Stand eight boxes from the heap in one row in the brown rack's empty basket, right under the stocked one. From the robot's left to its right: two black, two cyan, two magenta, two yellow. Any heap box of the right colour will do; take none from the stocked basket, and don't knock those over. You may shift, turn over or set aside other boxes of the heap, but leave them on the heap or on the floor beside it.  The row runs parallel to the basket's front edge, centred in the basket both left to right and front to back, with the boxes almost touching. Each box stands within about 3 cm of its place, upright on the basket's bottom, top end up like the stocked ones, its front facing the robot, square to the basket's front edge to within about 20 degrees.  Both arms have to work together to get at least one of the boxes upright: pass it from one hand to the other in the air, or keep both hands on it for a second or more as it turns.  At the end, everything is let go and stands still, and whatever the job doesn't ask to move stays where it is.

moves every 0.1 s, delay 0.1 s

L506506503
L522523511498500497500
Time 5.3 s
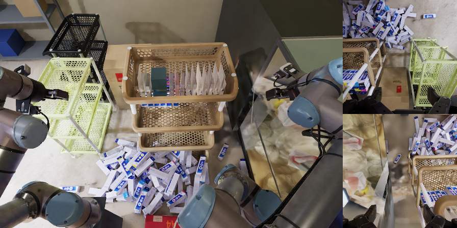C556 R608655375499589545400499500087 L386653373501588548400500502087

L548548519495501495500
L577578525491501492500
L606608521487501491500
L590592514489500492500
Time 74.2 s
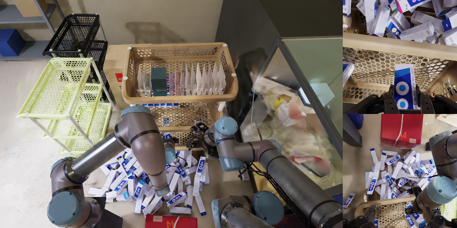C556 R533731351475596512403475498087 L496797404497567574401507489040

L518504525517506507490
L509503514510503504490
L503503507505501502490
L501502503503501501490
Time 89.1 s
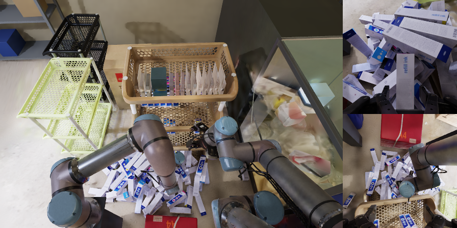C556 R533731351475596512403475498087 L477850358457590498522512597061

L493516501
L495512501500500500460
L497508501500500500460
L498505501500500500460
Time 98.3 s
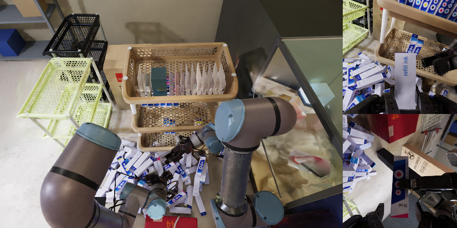C556 R491757345419542460500431428062 L487768335500571571594476523037

R482509491
R482510490
R483509491
R485508491
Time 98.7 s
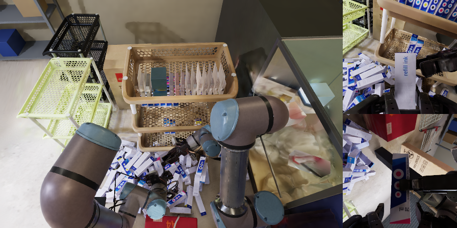C556 R486759343418541459500429429063 L487768335500571571594476523037

R487507492
R491505494500500499460
R493504495500500499460
R496503497500500500460
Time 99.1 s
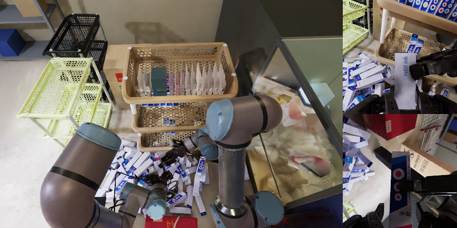C556 R483761342418541459500429429063 L487768335500571571594476523037

R498502498
R499501498500500500460
R500501499500500500460
R500500499500500500460
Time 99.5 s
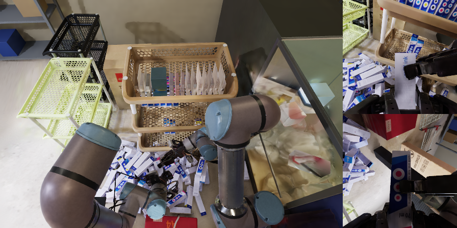C556 R482761342418541459500429429041 L486768335500571571594477523038

R500500499500500500460
L501499500500500499522
L501499500500500499522
L501498500500500499522
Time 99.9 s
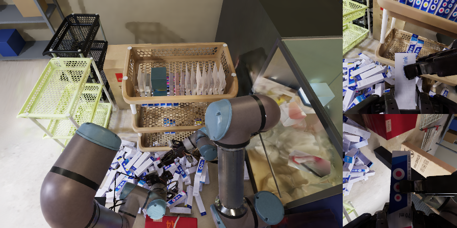C556 R482761342418541459500429429041 L486768335500571571594477524038

L501498500500500500522
R500499500 L500498500499500500517
L500498500
R500496503 L500492499
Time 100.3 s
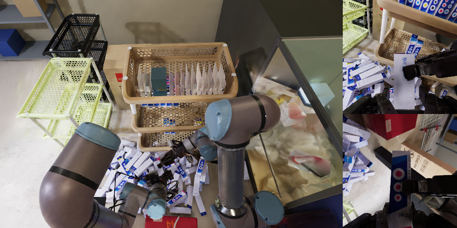C556 R482761341418541459500429429040 L487768335500571571594476523059

R500494506 L500487498
R500491508 L500482497
R500490511 L500479496
R500490511 L500478496
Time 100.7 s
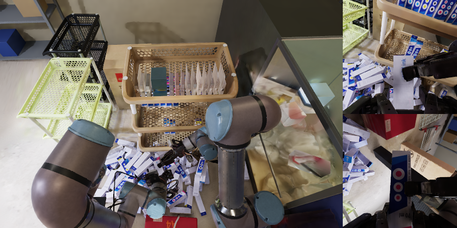C556 R482760342418541459500429430040 L487765335500571571594476524059

R500490511 L500478496
R500491510 L500481496
R501492510 L500483496
R501492509 L500484497
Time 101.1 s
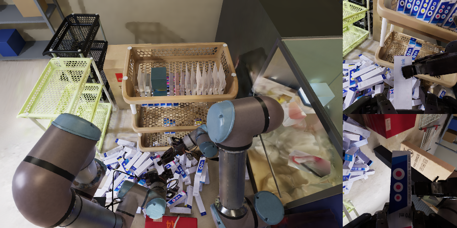C556 R482758344418541459500429430040 L487760334500571571594476524059

R501493508 L500485497
R500493508 L500486497
R500494507 L500487497
R500494507 L500489497
